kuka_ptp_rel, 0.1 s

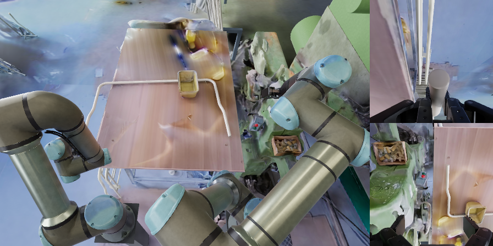R joints 44 -127 111 -96 -70 -42, 374 -337 462, 48 1 -88, 0 100 1, 88. L joints 113 -53 142 -223 -105 15, 447 537 47, 72 4 -70, -5 100 0, 18. Camera -167 2 1084, 56 0 -83, 3 -100 2

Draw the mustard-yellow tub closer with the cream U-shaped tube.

L: PTP_REL {A1 0.43, A2 0.01, A3 0.67, A4 -0.61, A5 -0.30, A6 0.32}
L: GRIP(0.0)
